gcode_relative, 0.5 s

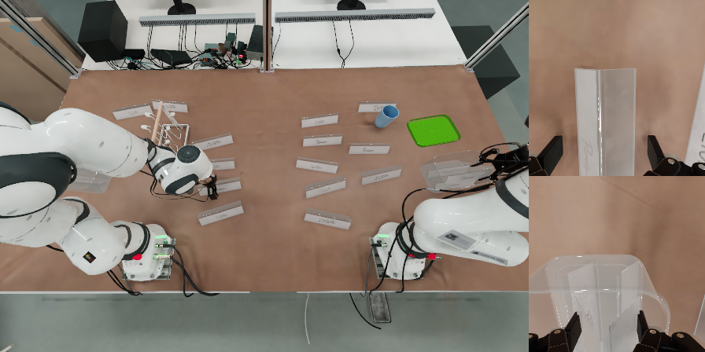R 275 -917 83, -5 29 -96, -99 -14 1, 61. L 242 262 8, 0 0 -100, 98 18 0, 89. Camera -53 22 936, 35 1 -94, -1 -100 -1

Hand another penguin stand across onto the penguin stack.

T1 G91 G1 X0.7 Y-0.1 Z1.4 A-0.1 B-0.2 C0.0 S75.9
T2 G91 G1 X0.0 Y-0.3 Z-0.2 A0.3 B0.3 C-0.3 S19.9
